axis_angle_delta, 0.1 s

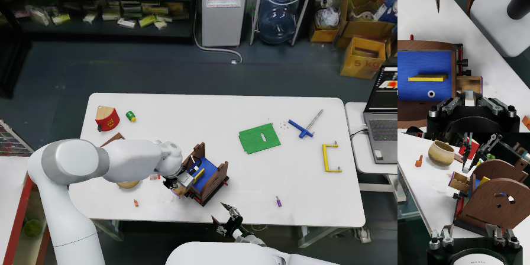R 371 -50 85, 69 52 -51, 73 -53 44, 61. L 456 100 115, 5 -4 -100, -76 65 -7, 16. Camera 48 -13 1338, 46 3 -89, 3 -100 -2

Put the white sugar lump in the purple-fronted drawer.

right position: 0.0 0.0 0.0; gripper: 6.2
left position: -0.3 -0.1 -1.3; rotation: -0.28 0.52 -0.81 0.1; gripper: 1.0
